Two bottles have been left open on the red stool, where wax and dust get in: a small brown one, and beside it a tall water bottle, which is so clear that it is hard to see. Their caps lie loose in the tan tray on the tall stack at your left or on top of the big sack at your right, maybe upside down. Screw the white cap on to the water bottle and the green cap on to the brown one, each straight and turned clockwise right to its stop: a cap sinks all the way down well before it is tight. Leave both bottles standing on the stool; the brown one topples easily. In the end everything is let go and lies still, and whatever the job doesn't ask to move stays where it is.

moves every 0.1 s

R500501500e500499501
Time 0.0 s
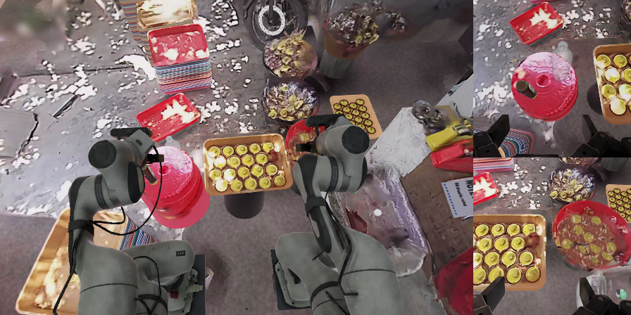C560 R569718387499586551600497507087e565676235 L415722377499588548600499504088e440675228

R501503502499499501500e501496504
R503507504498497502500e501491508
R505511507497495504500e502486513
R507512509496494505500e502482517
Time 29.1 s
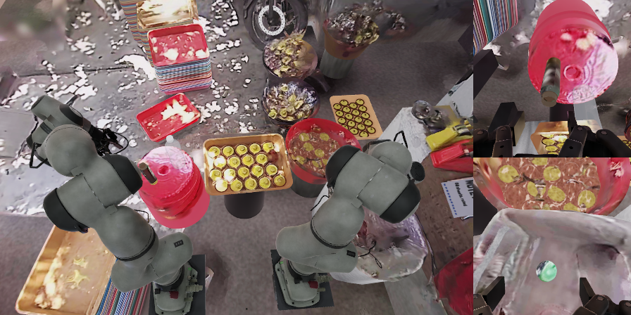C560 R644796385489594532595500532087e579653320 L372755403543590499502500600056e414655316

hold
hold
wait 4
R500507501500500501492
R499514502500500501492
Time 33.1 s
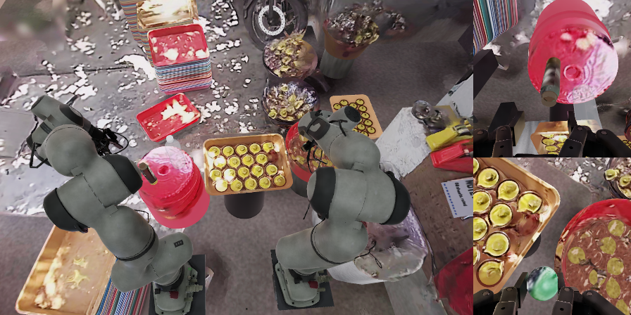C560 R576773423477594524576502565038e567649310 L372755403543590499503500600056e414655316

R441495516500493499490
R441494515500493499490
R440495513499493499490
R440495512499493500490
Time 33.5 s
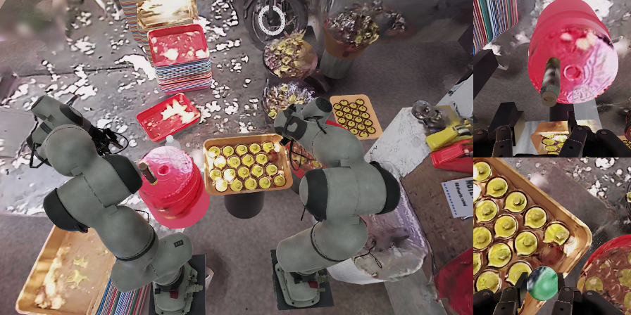C560 R551770429476595521569502573038e563649313 L372755403543590499503500600056e414655316

R440495508499493500490
R439495506500493499490
R439495503500493499490
R438495503500493499490
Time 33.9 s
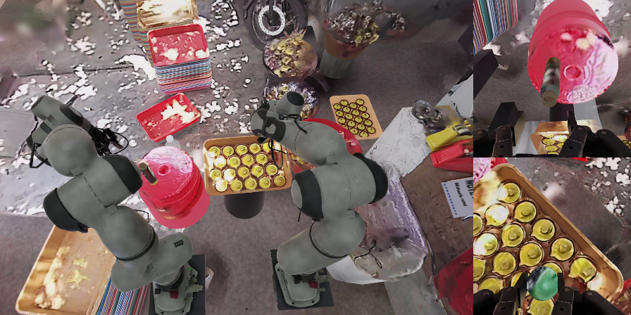C560 R524768431474595518560501580038e558650317 L372755403543590499503500600056e414655316

R439496501500493499490
R439496499500494499490
R439496495500494500490
R439496494500493500490
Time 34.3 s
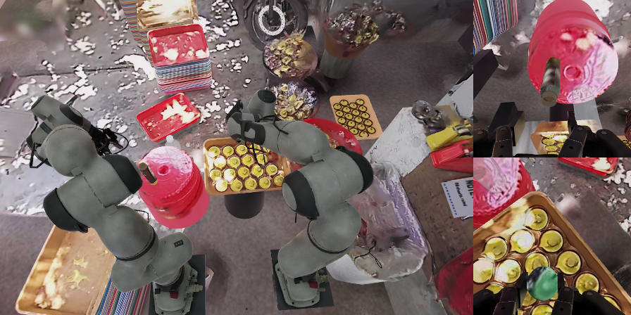C560 R498766430473595516552501585038e552652320 L372755403543590499503500600056e414655316

R439497492500493499490
R439497490500494499490
R440496487500494499490
R441496485500494500490
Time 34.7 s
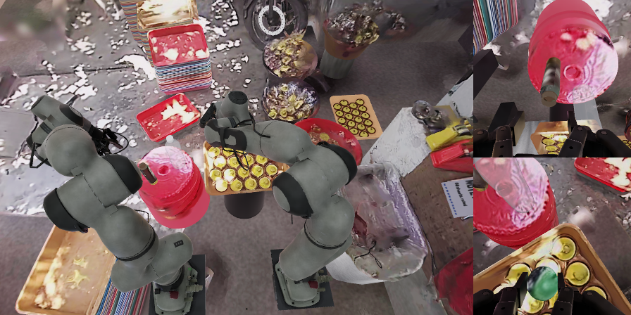C560 R473765424472595513543500590038e546654323 L372755403543590499503500600056e414655316

R441497484500494500490
R441498482500494500490
R442499480500494499490
R443498478501493499490
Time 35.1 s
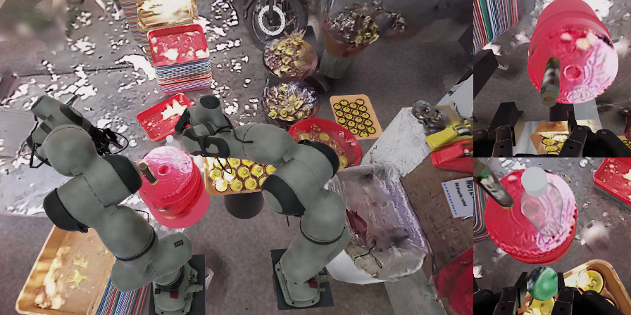C560 R451764417471595511536500593038e539657326 L372755403543590499503500600056e414655316

R444499475501493499490
R444500473501494500490
R445500473500494500490
R445501473500494500490
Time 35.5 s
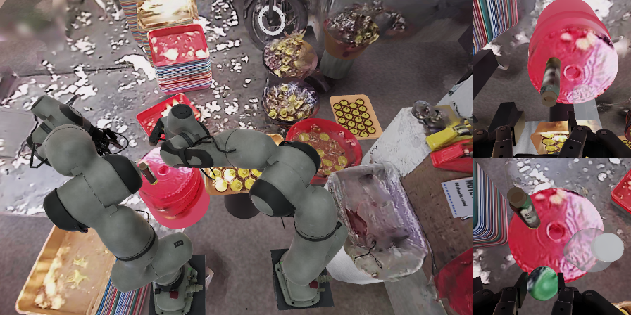C560 R424764404470595509525499597038e529661327 L372755403543590499503500600056e414655316

R445503477501495500490
R444506480501496500490
R453511491
R463514502
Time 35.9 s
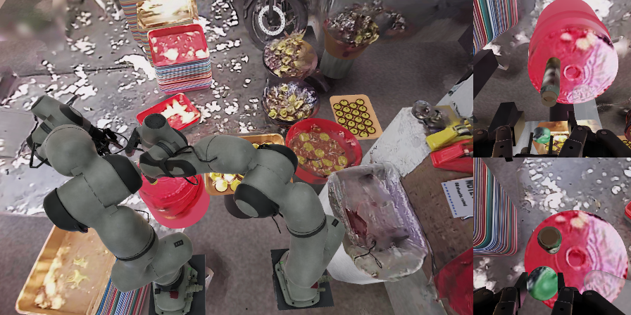C560 R403768397469595508520498598038e518669330 L372755403543590499503500600056e414655316

R477511508
R483507504
R492501501
R498500501
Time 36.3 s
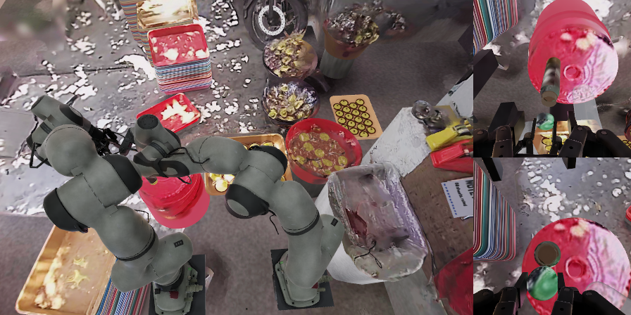C560 R397770399470595508520498598038e513674332 L372755403543590499503500600056e414655316

hold
hold
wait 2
R494499500500499500490
R488498502
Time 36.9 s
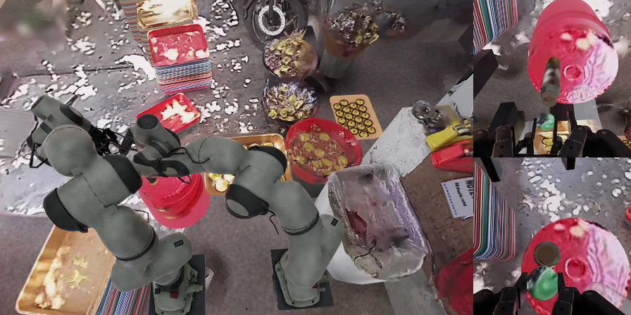C560 R396770399470595508520498598038e513675333 L372755403543590499503500600056e414655316

R479498504501499500490
R475500505502500501490
R482509504
R492518503
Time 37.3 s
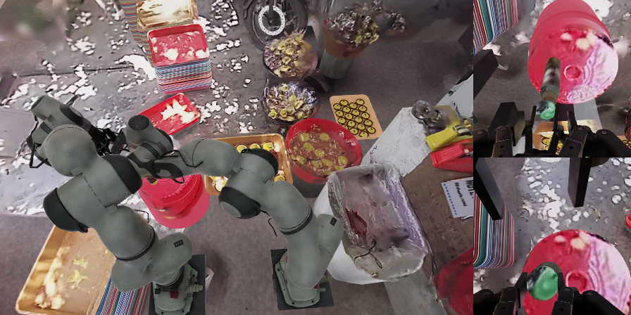C560 R389772400469595510519496598038e508681334 L372755403543590499503500600056e414655316

R499516504
R499510502
R500503500
R500503500
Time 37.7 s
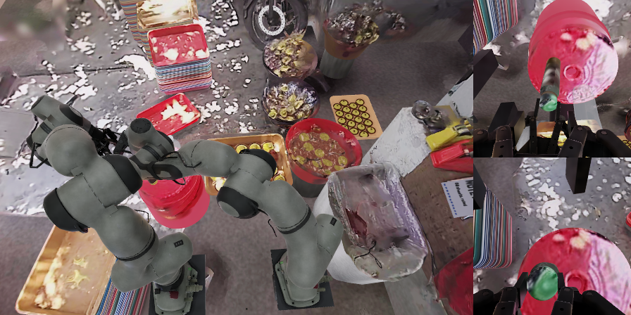C560 R389776401469595510520496598038e507682335 L372755403543590499503500600056e414655316

R499502500
hold
hold
hold
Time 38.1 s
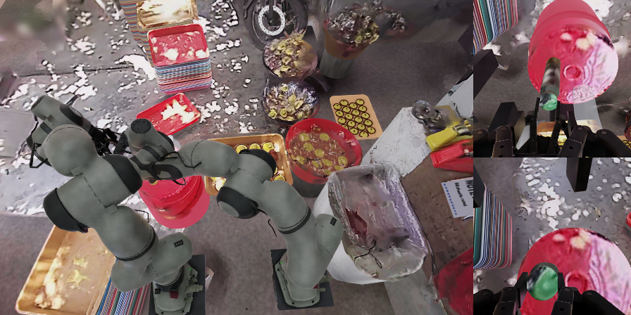C560 R389777401469595510520496598038e507683335 L372755403543590499503500600056e414655316

R500500500500500500527
R500500500500500500527
R500500500500500500527
R500500500500500500520
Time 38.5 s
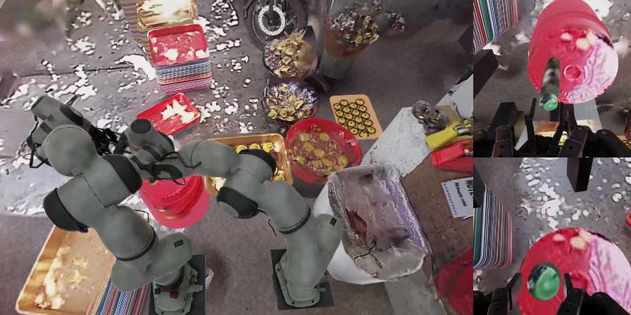C560 R389777401469595510519496598057e507682335 L372755403543590499503500600056e414655316

R502502500501499505512
R504503499502499510500
R510506498503499517500
R512506496504499521500
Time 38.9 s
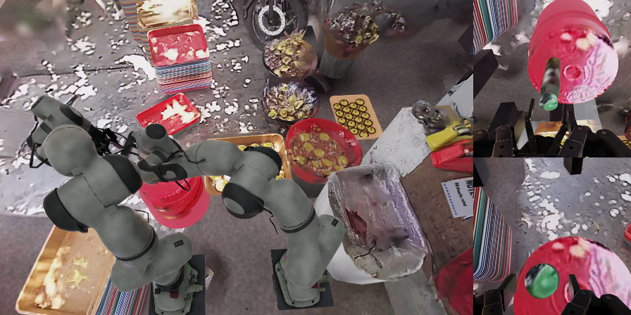C560 R390778401453587513519496598065e512679337 L372755403543590499503500600056e414655316

R512508496505499524500
R512510495505499524500
R508516496503498521500 L507503499501499505500
R504509499502499516500 L507503499501499505500
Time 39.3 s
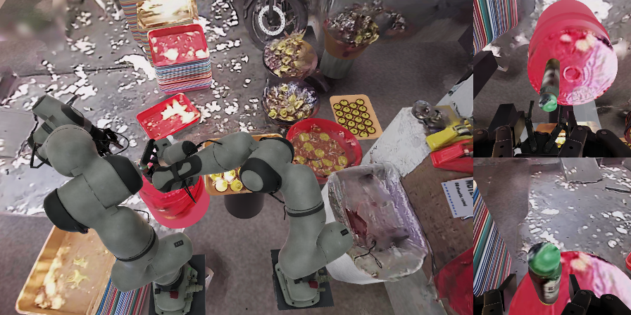C560 R394782400431571517519496598065e522680349 L372755403542591499502500600056e414655316

R502512501503499519500 L513504497501500508500
R497517496504498519500 L517506496501500514500
R497526500504499520500 L527510496502499520500
R492529503503499514500 L536513494503499522500
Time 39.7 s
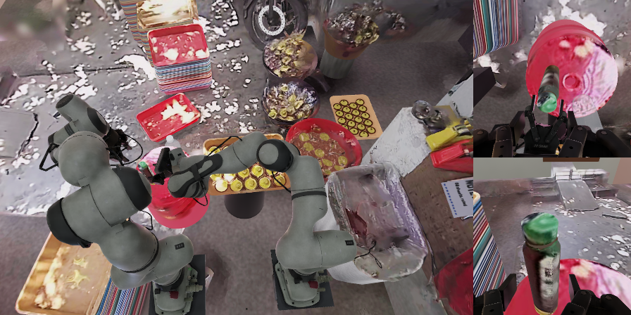C560 R395794401415549518519496598065e536710372 L382758402520598501502498600056e423650305

R481517503503500513500 L530517492503499522500
R478508503502500508500 L517523496502500515500
R481506505501500505500 L510526499501500508500
R486500504 L498521500
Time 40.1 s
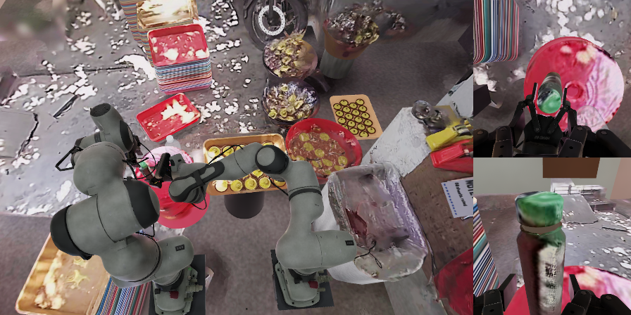C560 R388800402411540520520496598065e536728374 L389767400503600503502497600056e428649298

R488497503501499502500 L498514501
R494499501500500502460 L501504501
R497498501500500502460
R499495501500500501460
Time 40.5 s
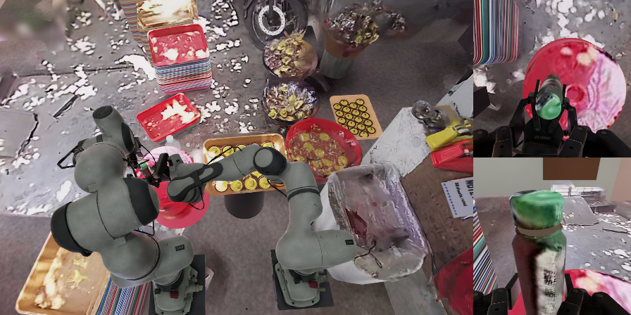C560 R386801402410539520520496598050e534731374 L389769401502600503502496600056e427649300

R499494500501499501460
R499495500500499500460
R499495500500500500460
R500496500500500500460
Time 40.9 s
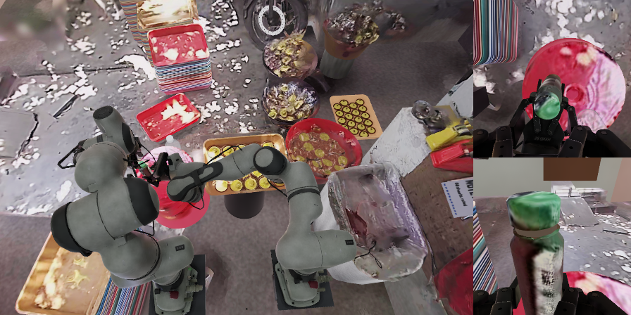C560 R385800402410539519519496598046e534730374 L389769401502600504502496600056e427649300

R500498499
hold
hold
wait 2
L499506499500500498500
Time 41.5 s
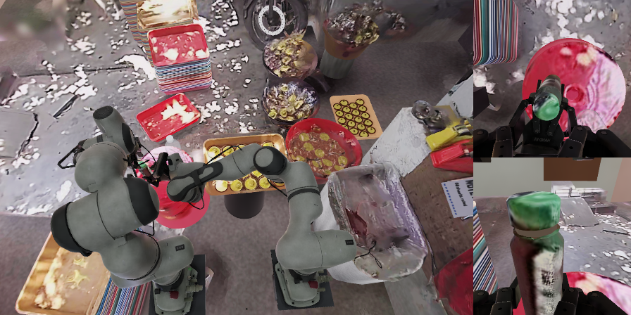C560 R385799402410539519519496598046e534730374 L389770401502600504502496600056e427649300

L498512498500500497500
L498518500501500497500
L500519502
L502514502
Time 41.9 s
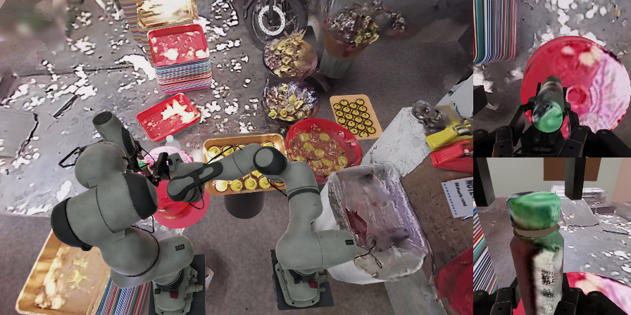C560 R385799402410539519519496598046e534730374 L389775400504600504502496600056e426649303

L501509501
L500503501500500499460
L501501501500500499460
L500500501500500499460
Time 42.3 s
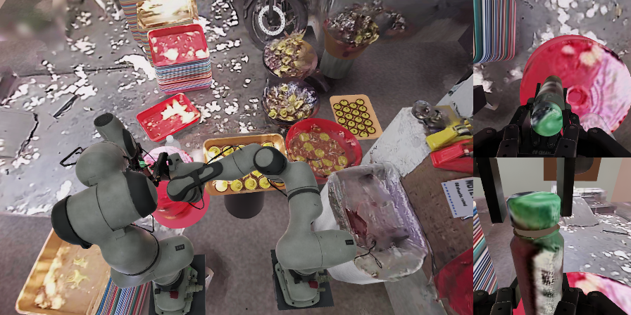C560 R385799402410539519519496598046e534730374 L389778400505600504502496600040e425650304

L500500501500501500460
L500501500500501500462
L500501500500500500462
L500501500500500500462
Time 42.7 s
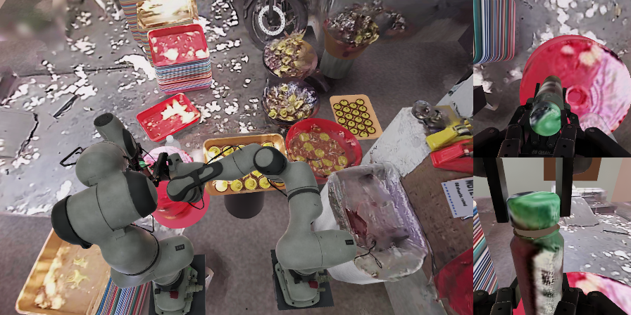C560 R385799402410539519519496598046e534730374 L389778400505600504502496600038e425650304

L500502501
L500504501
L500506501
L500507501500502500490
R499497500 L500506500501511500490
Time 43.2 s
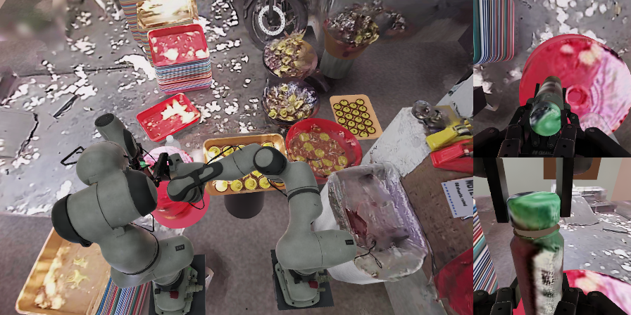C560 R386800402410540519519496598046e534730374 L389779401505600504506495600038e425650305

R498496500 L499505500501519501490
R498496499 L499504500501525501490
R499496499 L499505499501530501490
R499497499 L500505499502532501490
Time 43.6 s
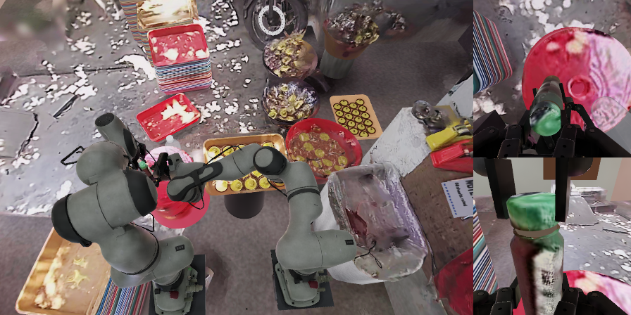C560 R386800402410540519519496598046e534730374 L389778401505600504545494589038e425650305

R499497499 L500505499502532501490
R499498499 L500505499502532501490
R500498499 L501506499502532502490
L501506499501532502490
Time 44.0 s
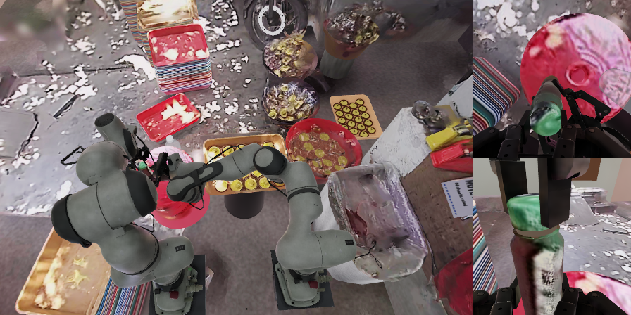C560 R385800402410539519519496598046e534730374 L389778401505600505581493558038e425650305

L502506500501532501490
L501505500501532501490
L501505500502532501490
R500502500 L501504500502532501490
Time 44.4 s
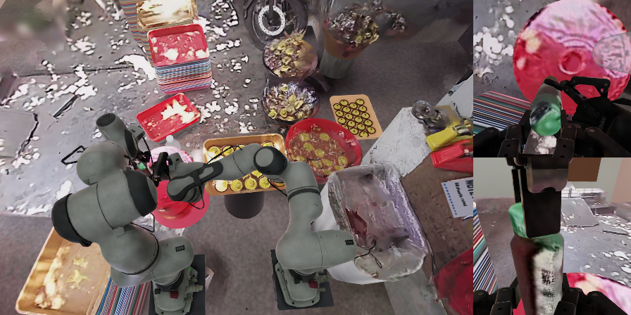C560 R385799402410539519519496598046e535730374 L389779401505600504599495512038e425650305

R500502500 L501504500502532501490
L501504500502532501490
L502504500502532501490
L502503500502532501490
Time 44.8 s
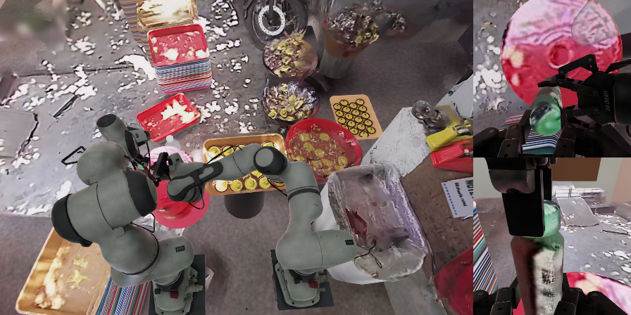C560 R386799402410539519519496598046e535730374 L389779401505600504593497464038e425650305

L502503499502532501490
L502503499502532501490
L502503499501532501490
L503503500501532501490
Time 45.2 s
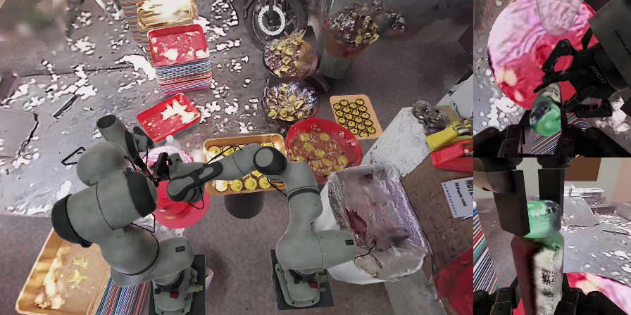C560 R385799402410539519519496598046e534730374 L388779401505600504566500425038e425650305

L503503500501532501490
L503503499501532501490
L503503498501532500490
L500500500500500500490
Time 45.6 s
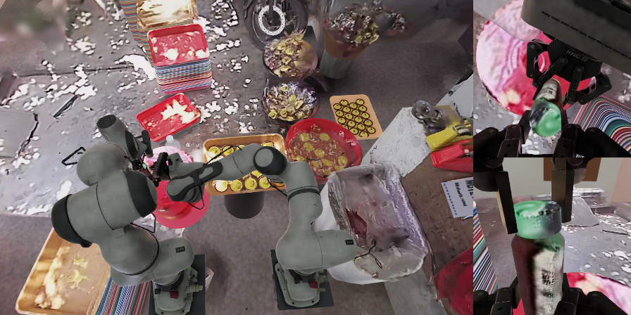C560 R385799402410539519519496598046e534730374 L388779401505600504533502406039e425650305

L500500500500500500490
L501499501500508501490
R501502500 L501500500500504500490
R501502499 L501502499500508500490
